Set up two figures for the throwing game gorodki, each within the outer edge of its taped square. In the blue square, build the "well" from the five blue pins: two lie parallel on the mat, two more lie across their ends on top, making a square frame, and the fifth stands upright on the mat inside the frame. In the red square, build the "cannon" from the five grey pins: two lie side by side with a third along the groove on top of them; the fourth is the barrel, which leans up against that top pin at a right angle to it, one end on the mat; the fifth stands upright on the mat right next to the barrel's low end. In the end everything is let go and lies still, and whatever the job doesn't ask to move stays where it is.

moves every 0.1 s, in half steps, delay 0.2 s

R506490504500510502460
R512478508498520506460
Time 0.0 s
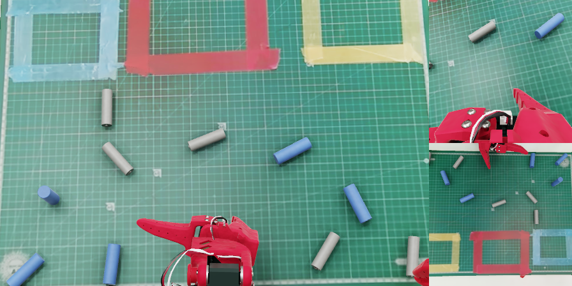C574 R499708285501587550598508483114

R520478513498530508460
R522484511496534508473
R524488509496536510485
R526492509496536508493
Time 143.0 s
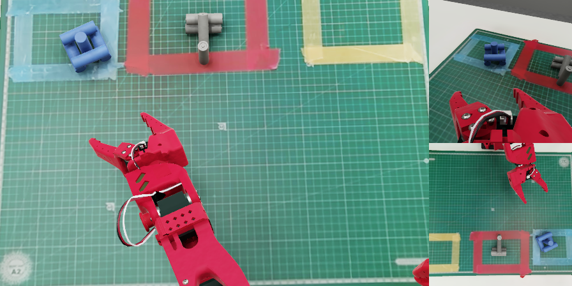C574 R472698313465553577591501541059

R504506498
R504506498
R504506498
R504504498
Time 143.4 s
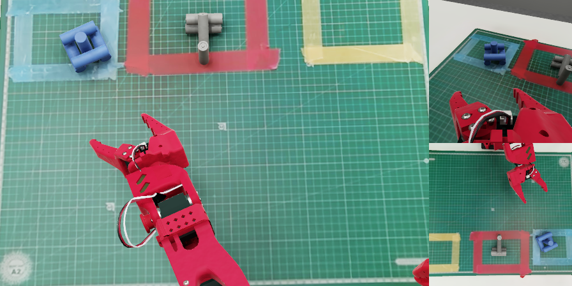C574 R472698313465553577591501541059

hold
hold
hold
hold
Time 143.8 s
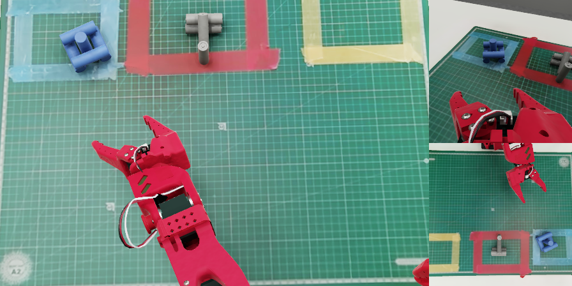C574 R472699313465554577591501540059

hold
hold
hold
hold
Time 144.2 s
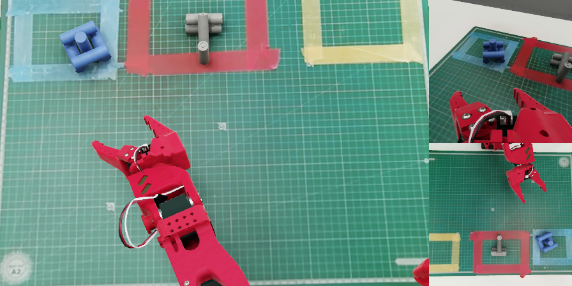C574 R472699313465554577591501540059

hold
hold
hold
hold
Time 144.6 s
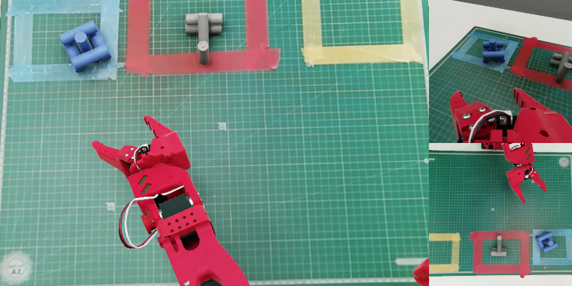C574 R472699313465554577591501540059

hold
hold
hold
hold
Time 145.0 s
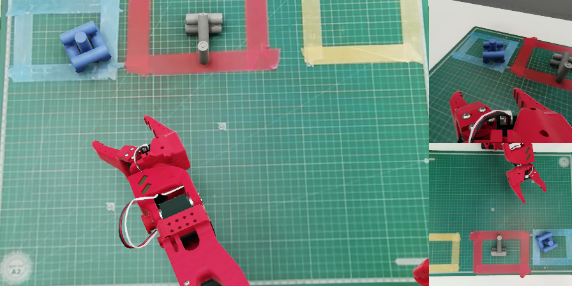C574 R472699313465554577591501540059

done
